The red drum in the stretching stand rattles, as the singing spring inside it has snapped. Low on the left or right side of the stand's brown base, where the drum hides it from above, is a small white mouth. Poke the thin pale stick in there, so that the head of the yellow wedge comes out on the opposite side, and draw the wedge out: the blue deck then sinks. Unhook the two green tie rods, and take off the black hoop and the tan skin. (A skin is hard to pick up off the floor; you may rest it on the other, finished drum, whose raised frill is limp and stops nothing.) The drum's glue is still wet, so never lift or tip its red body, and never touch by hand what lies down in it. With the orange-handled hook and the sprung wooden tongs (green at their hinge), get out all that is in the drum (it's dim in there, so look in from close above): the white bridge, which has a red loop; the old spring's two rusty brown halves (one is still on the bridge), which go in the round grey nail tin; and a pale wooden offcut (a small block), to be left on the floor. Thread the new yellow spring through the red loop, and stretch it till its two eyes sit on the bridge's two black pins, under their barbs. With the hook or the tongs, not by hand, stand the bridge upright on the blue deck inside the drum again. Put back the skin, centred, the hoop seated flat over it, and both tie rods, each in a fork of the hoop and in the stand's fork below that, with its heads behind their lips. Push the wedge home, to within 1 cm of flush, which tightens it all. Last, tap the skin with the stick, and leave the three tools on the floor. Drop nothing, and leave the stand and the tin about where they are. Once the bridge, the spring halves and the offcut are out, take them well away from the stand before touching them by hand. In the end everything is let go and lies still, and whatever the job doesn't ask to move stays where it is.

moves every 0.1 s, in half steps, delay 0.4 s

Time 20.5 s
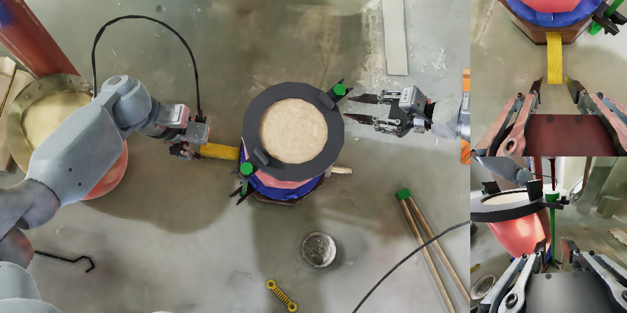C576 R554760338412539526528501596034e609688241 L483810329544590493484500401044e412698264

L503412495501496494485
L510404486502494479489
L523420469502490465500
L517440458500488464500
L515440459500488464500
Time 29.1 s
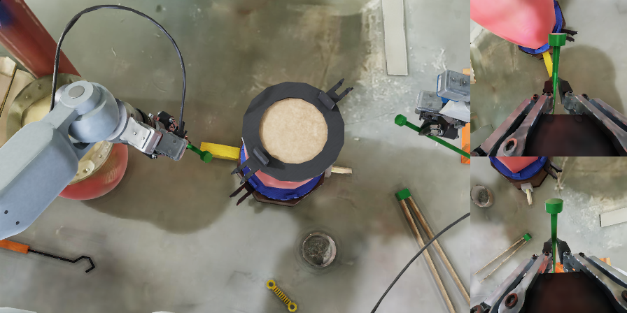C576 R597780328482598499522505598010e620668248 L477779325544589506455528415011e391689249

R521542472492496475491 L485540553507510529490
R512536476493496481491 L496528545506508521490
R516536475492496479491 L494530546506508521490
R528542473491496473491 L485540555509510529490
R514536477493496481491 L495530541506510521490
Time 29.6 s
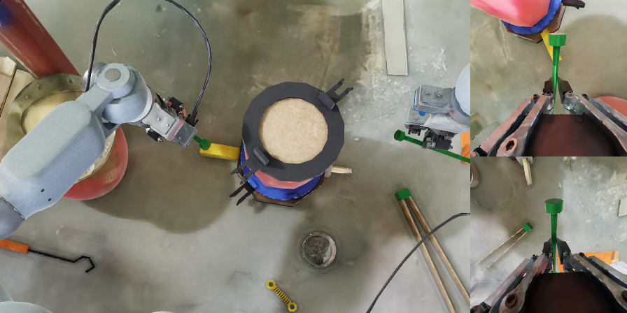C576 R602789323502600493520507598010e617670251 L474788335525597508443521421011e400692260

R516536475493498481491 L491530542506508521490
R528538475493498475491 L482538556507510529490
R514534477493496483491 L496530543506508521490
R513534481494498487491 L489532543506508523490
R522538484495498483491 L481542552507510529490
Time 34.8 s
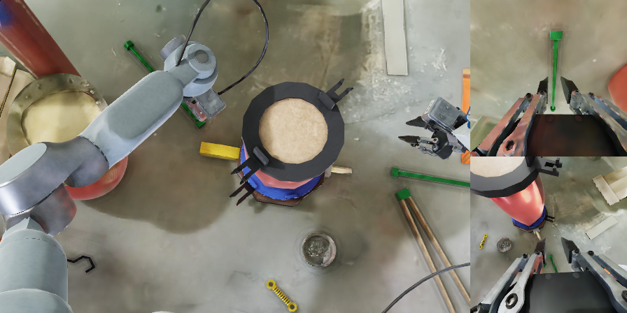C576 R578752324454583531552497585032e633666215 L469803359484597519425500434025e428694281

R430462519511514518500
R453474512508508511500
R455476512508508511500
R453472519508512513500
R444472514509510515500
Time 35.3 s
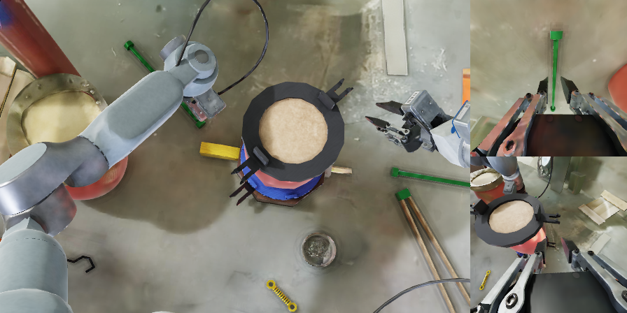C576 R560739330445567550566497575032e631670208 L469803359484597519425500434025e428694281

R457476512508508511500
R471482509505506507500
R475490508505504507500
R477498510505504507500
R481504507503504506500
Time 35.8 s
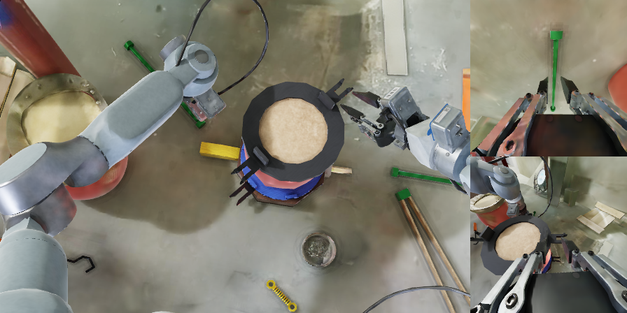C576 R548734334444558559572499569032e628676206 L469803359484597519425500434025e428694281

R485506507503504504500
R487506506503504504500
R485506505503504504500e497504505
R487504506503504504500e497504505
R491502504
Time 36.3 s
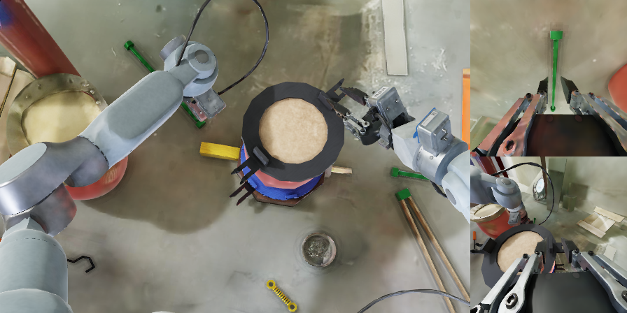C576 R542732335443553563575500567032e625680206 L469803359484597519425500434025e428694281

R495500505
hold
hold
hold
hold
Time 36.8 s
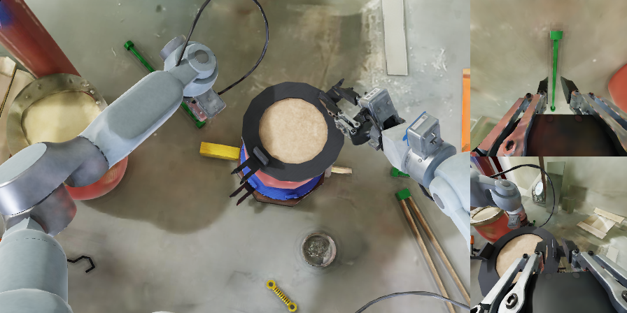C576 R539733336444550566576501565032e624681206 L469803359484597519425500434025e427694281

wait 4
R500512500 L505486485492490491492
R500526500 L513474471485478482492
R502536498 L513468469482472479494
R501538496 L514470467482472479500
R502526498 L514470467482472479500
R500518498 L514470467482472479500
R500506498500500500469 L512470467482472479500e468492493
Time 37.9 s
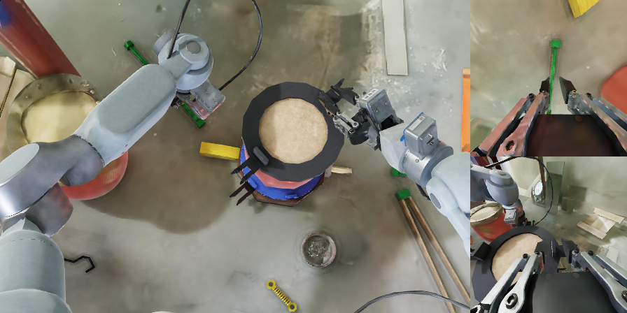C576 R539736337444550566576501565032e623683207 L471800356490599510432501427019e426694280

R498504498500500502469 L512470465482470477500e464488492
R498488498500500500479 L509468468482472479500
R500474498498500500494 L513468469482472479500
R517450503498506502494 L512472467482474479500
R535436514499512504494 L510472468482474479500e463490486
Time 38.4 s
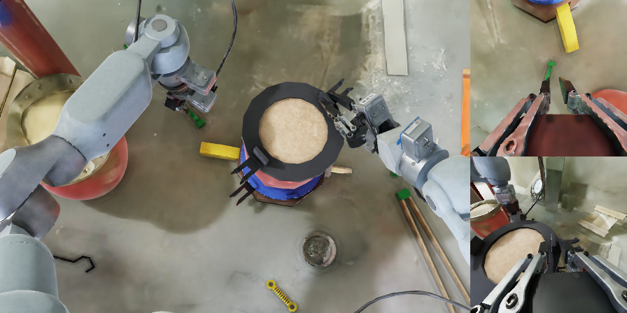C576 R540740337444550566576501564014e622684207 L475792347509599493453499412019e421694278

R526454510500508502494 L506482479490482488500e467484498
R535482512499512504494 L499488484493488493500
R556500516495520507494 L511482482490486488500
R575502523495526505494 L506482479485482486500
R549500514496516503494 L500490486491488494500e478484500
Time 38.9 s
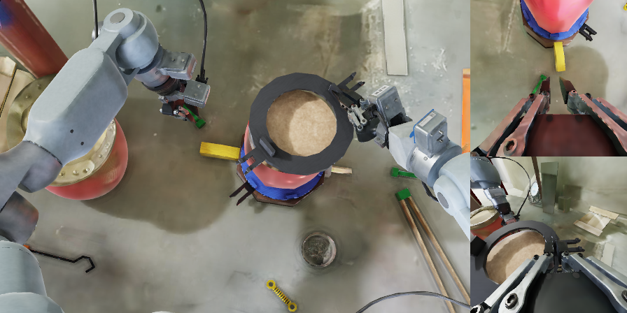C576 R544732338447550568580503560007e624681205 L479785339530594483474491404019e414692275

R545500512497516505494 L501490486492488491500e472480501
R560502518495522507494 L501484484490486490500
R575502523495526507494 L504482479488484488500
R545500514497516505494 L505490483490490492500
R545502514496516503494 L503490483490488492500
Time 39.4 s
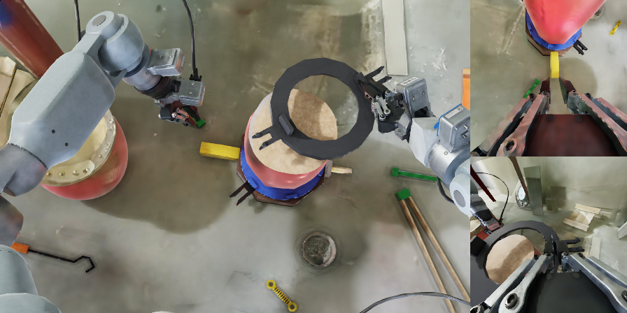C576 R556731342455550574588508547007e625680202 L481781336541589480485485402019e409691273

R556504518495520505494 L507484482488484488500e474488490
R573504524495524507494 L504484479487482486500e469484487
R571512520497526507494 L500484478486482488500
R570522518497528505494 L507482472483480487500
R555522513496522503494e498502502 L504484479488482488500
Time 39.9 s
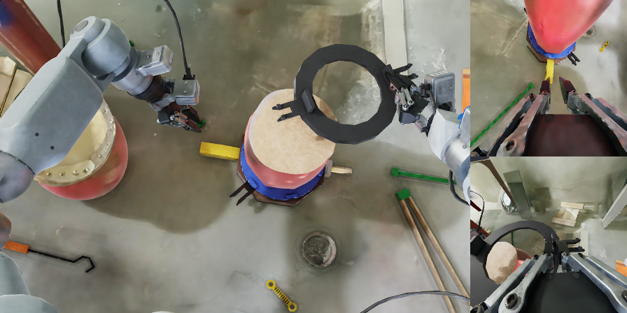C576 R570732347467551579594514531007e624681201 L483777332552582477495477403019e405690270

R552530509498520502494e498504502 L505484481487482486500
R554540507498522500494 L506480479483480485500e475494476
R541544503496520501494 L503486481486482488500e476490482
R533546500498516498494 L500490480488484490500
R534554498502518498494 L508486476485484486500
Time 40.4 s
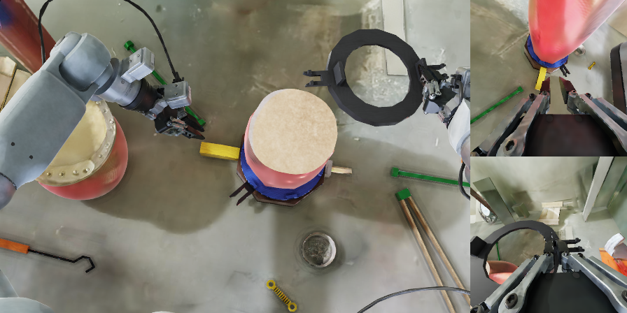C576 R587736352482553583598518509007e622684200 L485772327565573478507465407019e400689265

R531562492500516498494 L504486479486484488500
R520568488497514496494 L501484484486484488500
R521568490499514494494 L503484483486482488500
R516576487499514494494 L503486483486482488500e481494473
R512554490499510496494 L501490486490490492500e483490485
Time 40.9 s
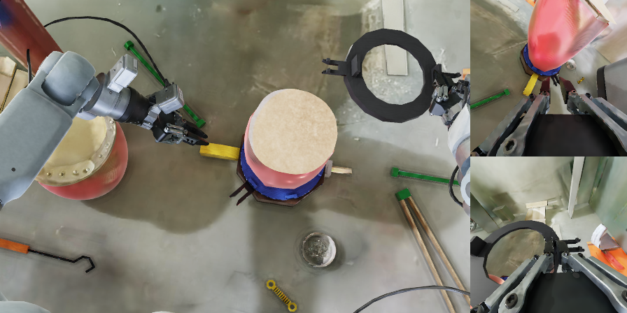C576 R597748352497553585598517493007e617689200 L487768323576562480517452414019e395689259

R512552490499510496494 L499494484491490494500
R517558491501512494494 L505488483488486490500
R514578485499512494494 L502488479486484488500
R510558488499508496494 L502490487490488492500
R514556487499510496494e466526502 L500490488490488492500
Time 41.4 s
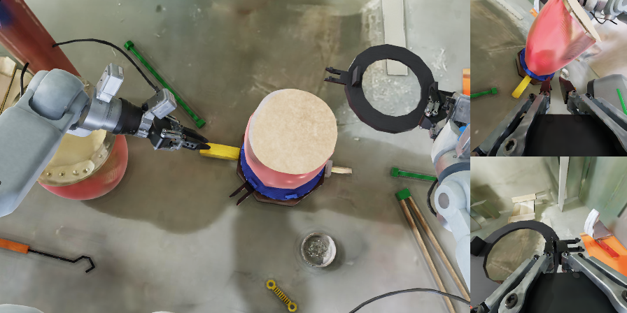C576 R602763350509553584598512482007e611695201 L488764320584552485523441422019e392689253

R519560491501512494494e457530508 L504484487488486488500e486492478
R518578485499514496494 L503486483486484488500e483492475
R518556487499510496494 L501494484491490494500
R516554489499510494494 L503492483490490492500
R519558493501512494494 L504484487488484488500
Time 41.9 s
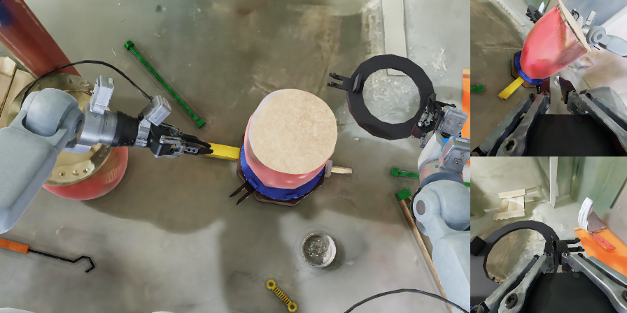C576 R605777348519552583596507473007e603701202 L489761317590543491526432432019e391690247

R514576487499514494494 L505486481485482486500
R512550490499508496494 L503492485490490492500e487490484
R509540494 L505488485488486490500e486488480
R510538500502502498494 L507482484483480485500
R504546497 L511482472478476480500
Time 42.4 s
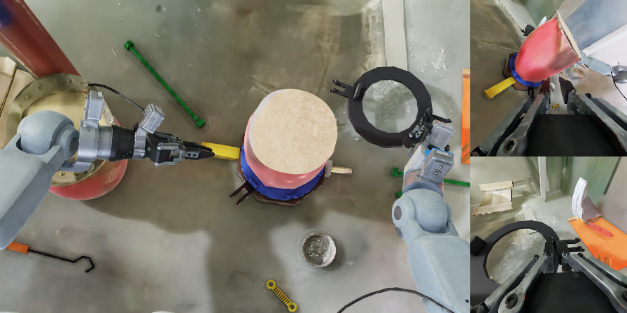C576 R608793346530550581593503463007e594707206 L490758314594534499527423443019e388689240

R500546498 L510482478476474480500
R506528499 L511482480478474480500
R504516499 L513480479478474480500e497496452
R502504502500500500526 L513482481478474480500e498494454
R498500502500500500526 L515484479478476481500
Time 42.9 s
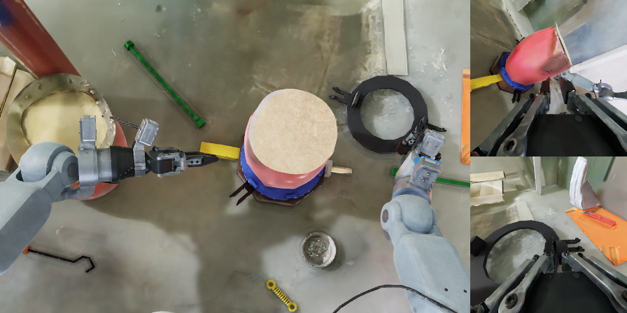C576 R610804345533549580592502461007e588710212 L492754311597521512524412459019e387689231

R498470500500500500522 L513486483481478483500
R498440500500500500507 L510486488485482484500
R499426504 L508488490487484486500
R495448505 L505494493492488491500
R494478503 L507490493488484488500
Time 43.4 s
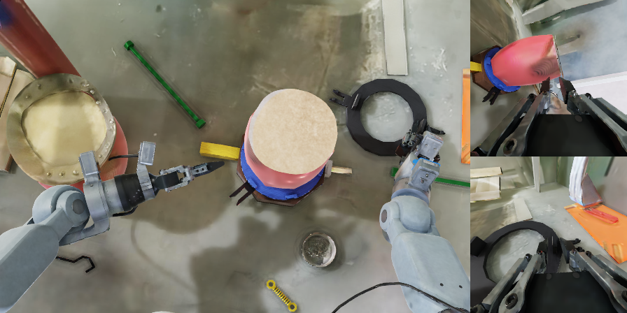C576 R610806344534550580592501460029e587710214 L495749307595509531515403482019e388690218

R498496498 L509484494483476483500e513500457
R504500497 L523488494487484486500e515506471
R504500497 L529496501493496495500
R504502497 L524494512498498498500
L521492513
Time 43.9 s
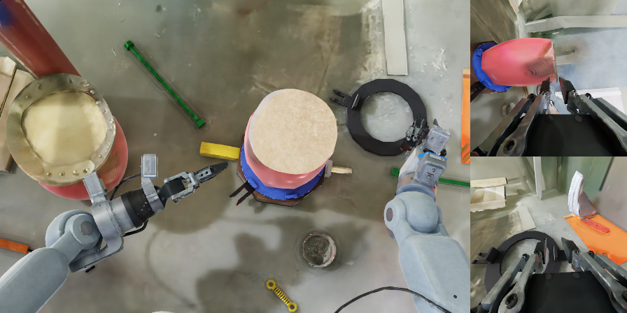C576 R610796345534549580592501461032e591708208 L497747306589502545505400495019e391691210

L518496509499498496500
L514496510
L512498508
L512498508
L511498506498498498500
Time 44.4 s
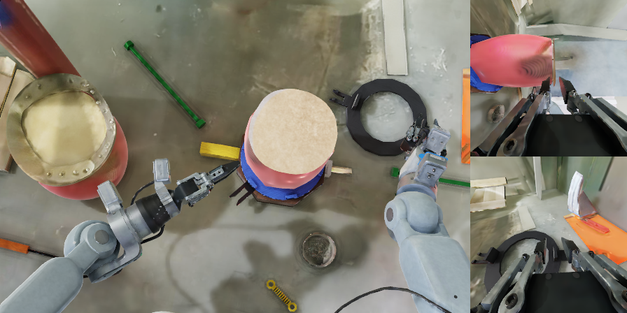C576 R610796345534549580592501461032e592708208 L503746307587501549501400500019e394693207

L507498503
hold
hold
hold
hold
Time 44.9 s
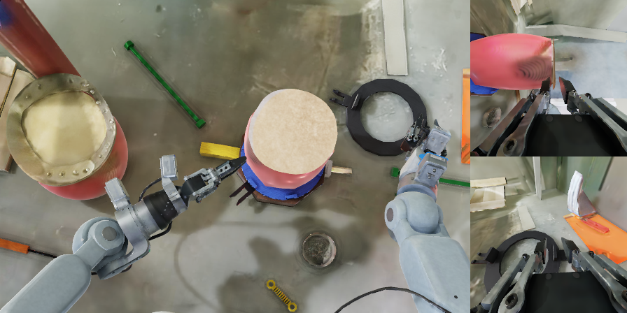C576 R610796345534549580592501460032e592708208 L506746309586500550500400501019e397695208

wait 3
L507502503
L512500508
L516498509
L516498511
L518498511
L516498511
L511500506
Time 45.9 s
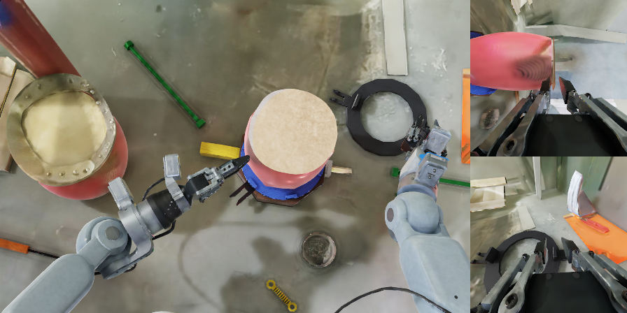C576 R610796345534549580592501460032e592708208 L507746310586500551499400502019e398696208

L507500505
L503502504500500500481
L502500502502500500481
L500500500502500500489
hold
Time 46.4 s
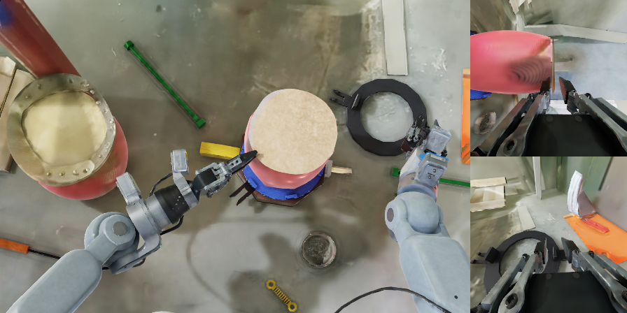C576 R610796345534549580592501460032e592708208 L510745311586500551499400502019e400698209

hold
hold
L482470499500496500499
L465442496500492500499
L444454492500488500499
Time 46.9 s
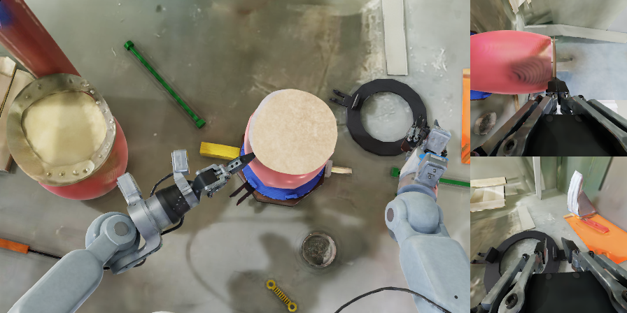C576 R610796345534549580592501460032e592708208 L511745312586500551499400501002e399698208

L435484487500484500499
L426506485500482500499
L447504489500488500499
L446504491500488502499
L435502491500486500499e497476458
L426508485498484500499e500472453
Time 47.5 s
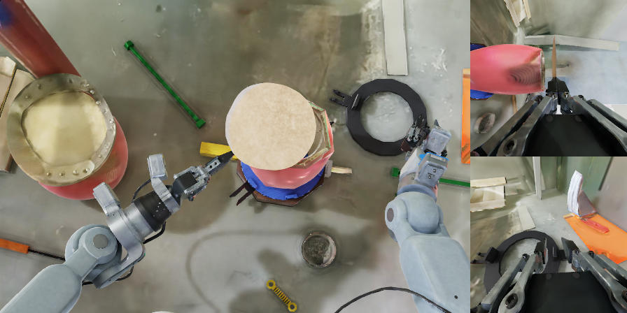C576 R610796345534549580592501460032e592708208 L499738310581500559499400501002e394691201

L446506491498488500499
L444506492500486500499
L433504492500484500499
L424512485498482500499
L445506489500488500499
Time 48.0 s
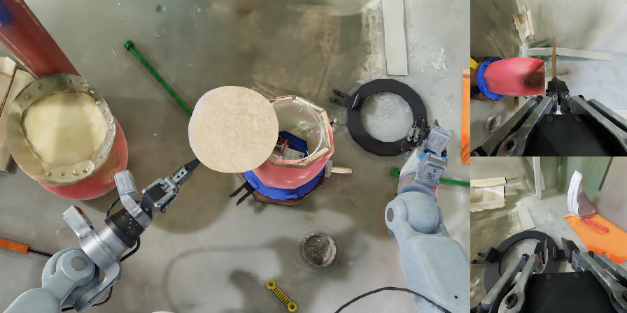C576 R610796345534549580592501460032e592708208 L484740308573500568499400501001e392685192

L445506489498488500499
L433504492500484500499
L425508487500482502499
L446508491498488502499
L445506489498488500499
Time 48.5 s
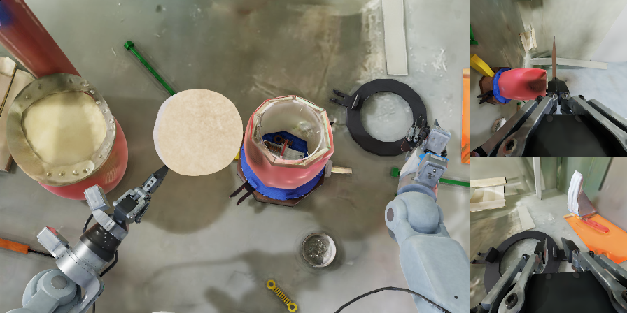C576 R610796345534549580592501460032e592708208 L469740305564500577499400501001e392679186

L433504490500484500499e515488471
L423510487500482500499e518488466
L445506489500488500499
L444506492498488500499
L433504490498484500499
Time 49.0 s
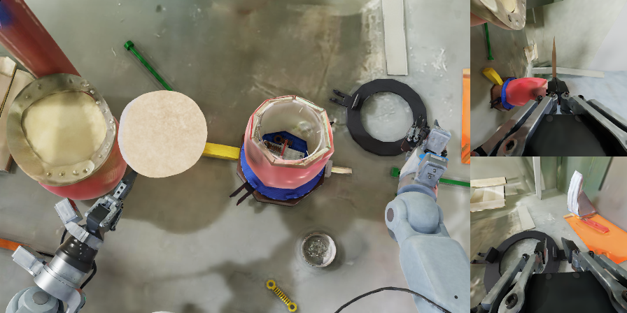C576 R610796345534549580592501460032e592708208 L454741303554500584499400500001e392675181

L422508485500482502499
L445506489500488502499
L446508491498488500499
L433504490500484500499
L422508485500482500499
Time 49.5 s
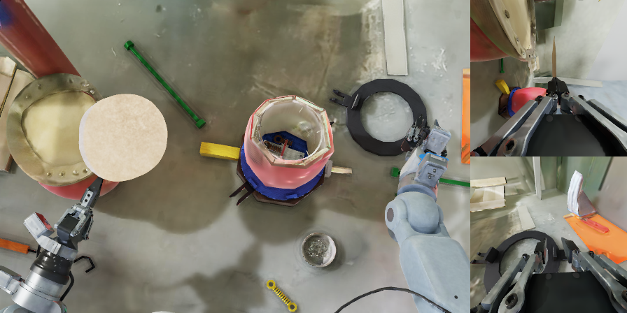C576 R610796345534549580592501460032e592708208 L438742301543500590499400500001e395672175

L445506489498488500499
L445510489498488500499e518502485
L435512489500486500499e522508486
L427516487500484502499
L452530494500488502499
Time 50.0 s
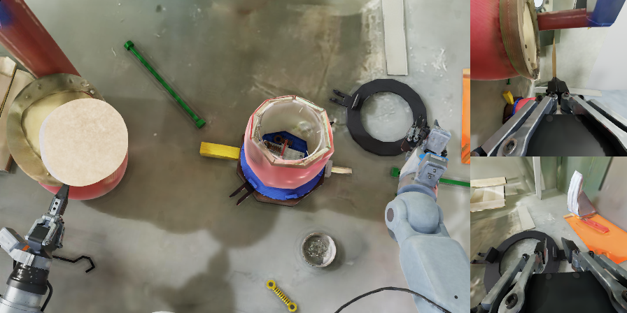C576 R610796345534549580592501460032e592708208 L422744298531500595499400500002e397671172

L479542498
L494544501
L494536501
L494530499
L496520499
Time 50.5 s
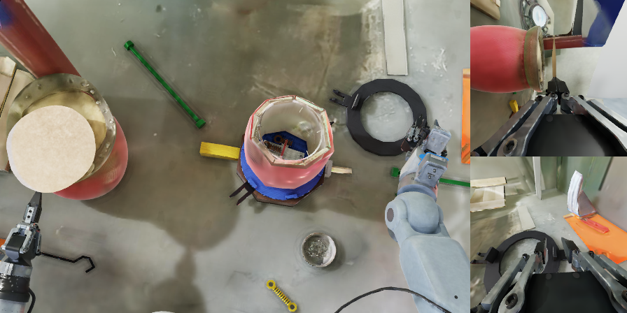C576 R610796345534549580592501460032e592708208 L409748296521500598499400500002e400673170

L500518500
L502516500
L502516500
L500516500
L500516502
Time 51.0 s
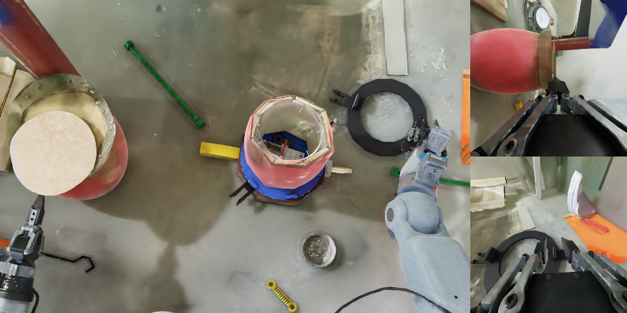C576 R610796345534549580592501460032e592708208 L408756296521500598500400500002e401678174

L500512502
L502506500
hold
hold
hold
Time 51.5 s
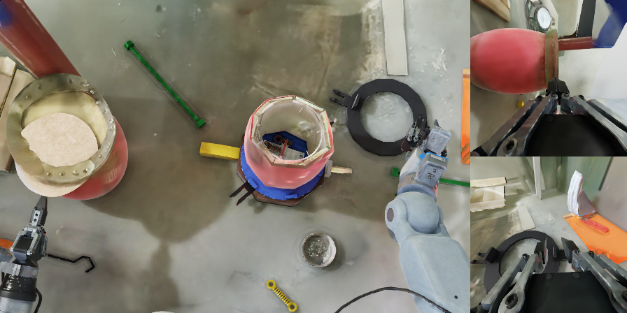C576 R610796345534549580592501460032e592708208 L408759296521500598499400500002e402681175

R476480504499488492486 L502502500500500500515
R452460506499474484486 L502502500500500500515
R459464507500480490490 L500500500500500500512
R455466508500480490500 L493498483
R445458510499472484500 L489500463498500500500
R458468505500480488500 L490504467
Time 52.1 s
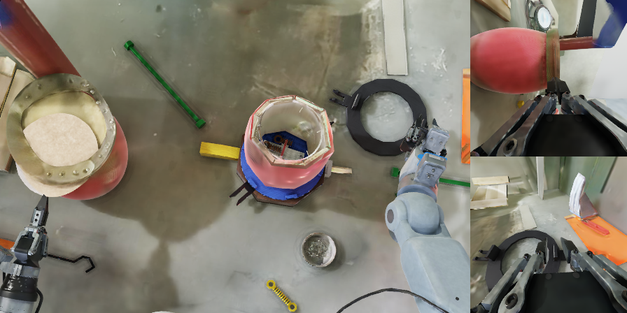C576 R608794345532549581594497465025e593707207 L408760296521500598499400500008e403681175

R456466506502480487500 L484510480486500500500
R446460508499472484500 L478516488476502502500
R459468507500480488500 L480506491482502503500
R457460510502480487500 L481508497480502504500
R445458508499472484500 L477520498470502503500
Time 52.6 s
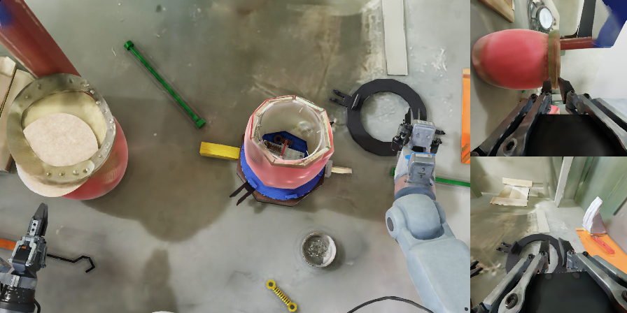C576 R598785347521546586598486484020e600704204 L407761291521503598499400503015e402679174

R459464509500480488500 L480508500480502504500
R459460511502480487500e514490501 L484506501480502504500
R445458508501472484500 L477520498470502503500
R461466507500480490500 L482506501480504504500
R459464507500480488500 L484506503480504504500e484474501
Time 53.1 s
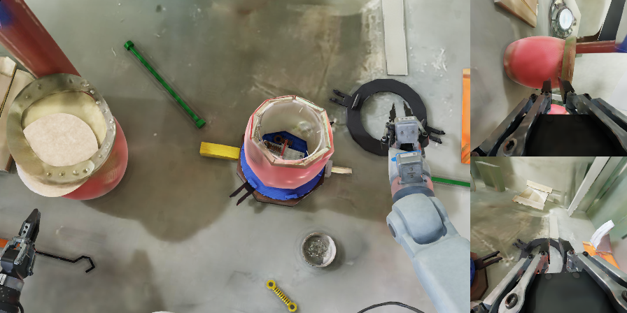C576 R587777348509545589596473504019e606699204 L402767288522525594502403525015e396669172

R446456508499474484500 L477520498470502503500e479468506
R457462510502480489500 L478506504480502504500
R457460510502480487500 L484508503480504504500
R446460506499472482500 L479522496470502503500
R459462509502480487500 L482508503480502504500
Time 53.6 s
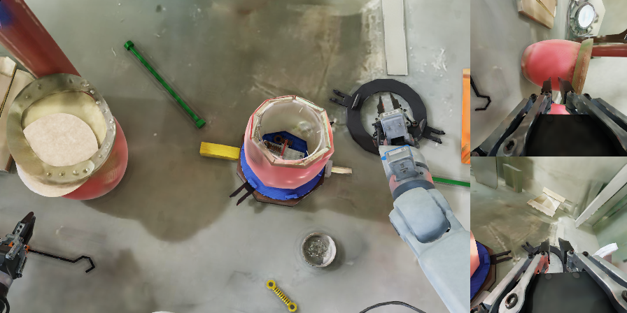C576 R576769349497545589589461522019e611696205 L397773287522546586506412546015e390661172

R459460509502480489500 L485508505480504504500
R448462503499472484500 L477522496468502504500
R461460509502480487500 L483508505478502504500
R459460509502480487500 L487508504480504504500
R446462504499472484500 L479522496470504503500
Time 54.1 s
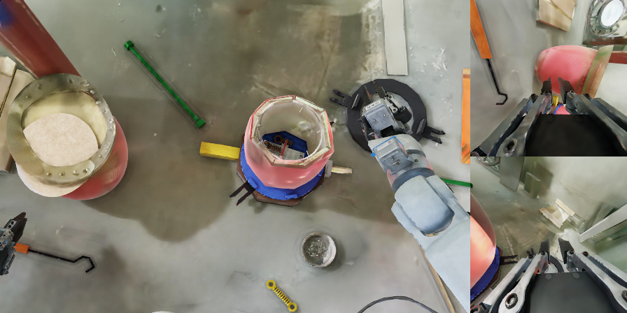C576 R566760351486546588578451538019e616691209 L392777286522564573509424564015e384655177

R461462509502480489500 L481510505480504504500
R461464507502480487500 L480512504478502504500
R449468501499472482500 L475524496468502504500e477502545
R440454505502468479500 L471520507465504506500e476508557
R444458504502468479500e506484533 L469520508467504506500
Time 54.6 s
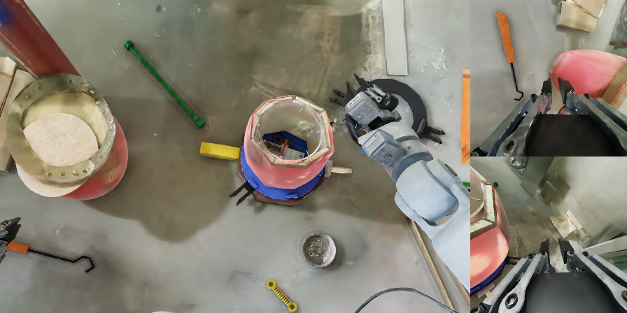C576 R555751352474549583562442553019e620686215 L387782285521580555514441580015e377651185

R445470498502466479500e504486532 L468522504467504506521
R445470500505468481500 L467526496465504508521
R446476495504468479500 L466524492465504510515e497538551
R446480491504466479500 L468522491466504512500e505552542
R450486491504466479500 L470522493468502512500
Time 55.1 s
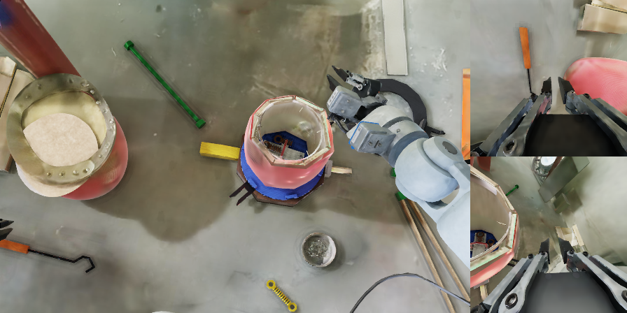C576 R543744352463554575536434566019e623681222 L381789282519594528518468593018e372652198

R452490490504468479500 L466518494468502514500
R451492488505468481500 L463520488466504514500e515558552
R453492488505468481500 L467520488466504514500e526572544
R472496493502480487500 L486514500483500507500
R481496497503488493500 L493516507494500503500
